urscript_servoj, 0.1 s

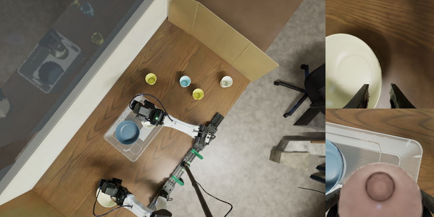R joints 16 110 110 -61 3 3, 460 -132 241, 46 9 -88, 18 -98 0, 77. L joints 14 86 55 -29 -14 2, 334 384 128, 39 37 -84, 34 -91 -24, 25. Camera 307 -146 1443, 5 -6 -100, -79 -61 0
servoj([0.2845, 1.9183, 1.9177, -1.0672, 0.0476, 0.0606]) # right
rq_move(44) # right
servoj([0.2390, 1.4946, 0.9540, -0.5036, -0.2429, 0.0341]) # left
rq_move(187) # left

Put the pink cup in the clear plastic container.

servoj([0.2854, 1.9031, 1.9094, -1.0639, 0.0558, 0.0658]) # right
rq_move(73) # right
servoj([0.2469, 1.4911, 0.9369, -0.5021, -0.2283, 0.0441]) # left
rq_move(186) # left
